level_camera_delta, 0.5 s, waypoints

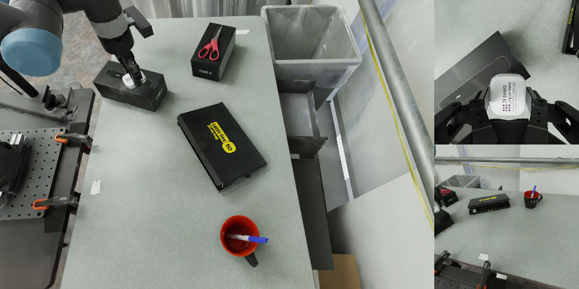R -243 520 485, 0 100 0, 58 0 -82, 48. Camera 659, 0 89 45, 100 1 0

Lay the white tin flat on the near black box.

R456484550500502500486
